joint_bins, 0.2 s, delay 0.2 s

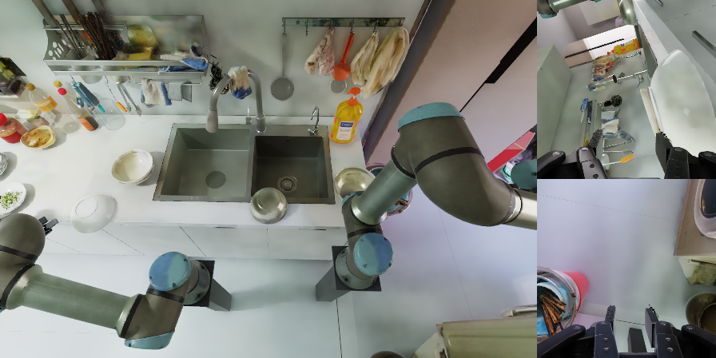R joints 3 -85 109 -114 -90 -186, 111 -807 351, 0 0 -100, -100 -7 0, 33. L joints 168 -20 44 -13 -140 115, 248 828 276, 53 -84 11, 29 7 -95, 56. Camera -187 15 1229, 50 -3 -87, -8 -100 -2

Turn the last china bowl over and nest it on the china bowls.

128 128 128 128 128 128 94 130 130 134 132 123 131 164
